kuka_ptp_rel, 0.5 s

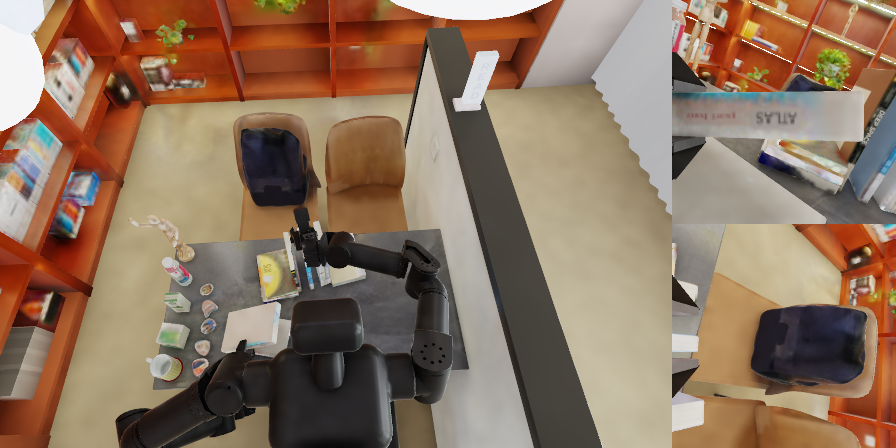R joints -67 -16 80 -93 -104 20 -64, 545 99 293, 73 25 -64, 27 -96 -7, 32. L joints 50 61 -35 -117 -16 18 67, 180 310 111, 98 2 -18, -15 -43 -89, 30. Camera -109 -29 1480, 49 0 -87, -5 -100 -2

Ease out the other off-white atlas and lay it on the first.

R: PTP_REL {A1 -1.22, A2 -0.18, A3 1.63, A4 -0.10, A5 -1.06, A6 -1.33, A7 0.28}
R: GRIP(31.0)
L: PTP_REL {A1 -4.65, A2 -1.85, A3 -5.34, A4 3.18, A5 -12.52, A6 14.65, A7 -6.26}
L: GRIP(0.0)
